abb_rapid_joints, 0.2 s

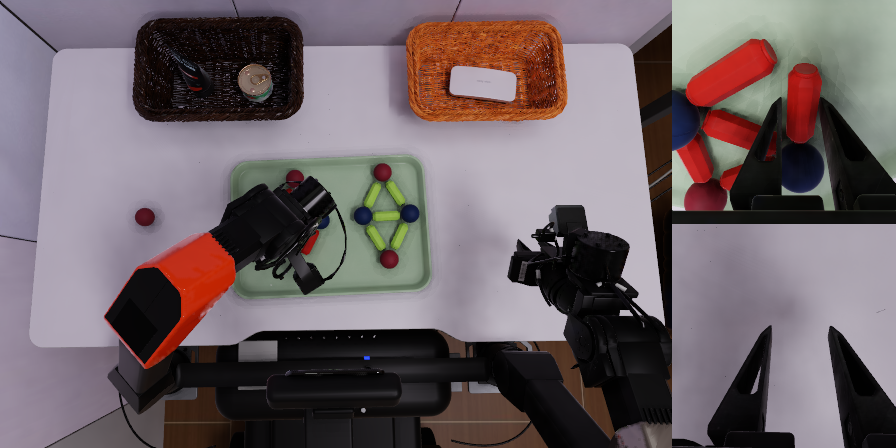R joints -1 67 -44 33 3 -2, 218 -333 122, 57 -1 -82, -2 -100 0, 35. L joints -46 121 -87 55 2 101, 241 87 22, 1 0 -100, -50 86 0, 24. Camera 145 -2 874, 15 -1 -99, -2 -100 0
T_ROB_R: MoveAbsJ [-0.9,67.3,-43.8,32.7,3.2,-1.7], vmax, fine, tool0;
T_ROB_R: g_MoveTo 35.1;
T_ROB_L: MoveAbsJ [-46.1,120.9,-87.4,55.5,2.3,100.8], vmax, fine, tool0;
T_ROB_L: g_MoveTo 23.7;

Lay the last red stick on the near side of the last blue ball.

T_ROB_R: g_MoveTo 36.5;
T_ROB_L: MoveAbsJ [-46.0,120.2,-88.0,56.1,2.2,101.0], vmax, fine, tool0;
T_ROB_L: g_MoveTo 53.6;
